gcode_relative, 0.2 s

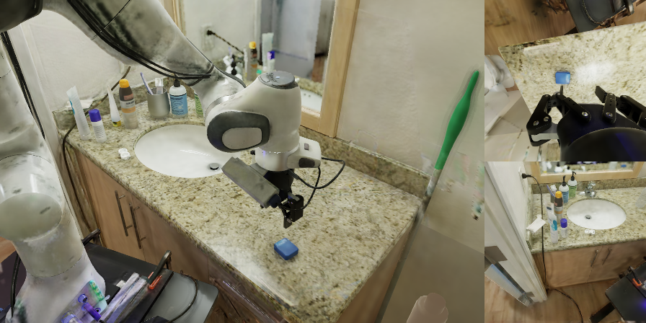R 278 -392 89, 8 -2 -100, 52 85 3, 79. Camera -312 -538 650, 77 30 -56, 36 -93 0

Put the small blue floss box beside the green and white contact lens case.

G91 G1 X-5.2 Y-6.7 Z-4.8 A0.4 B0.6 C-0.6 S79.4
